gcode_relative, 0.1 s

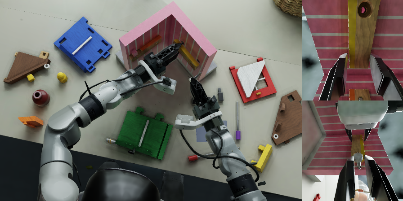R 354 -88 132, 82 57 -4, 5 0 100, 13. L 437 -33 132, 75 -66 -1, -1 1 -100, 30. Camera 77 -32 936, 25 5 -97, 20 -98 0

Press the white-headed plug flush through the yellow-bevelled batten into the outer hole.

T1 G91 G1 X0.0 Y0.0 Z0.0 A0.0 B0.0 C0.0 S0.0
T2 G91 G1 X1.6 Y-1.7 Z0.2 A0.0 B0.0 C0.0 S0.0
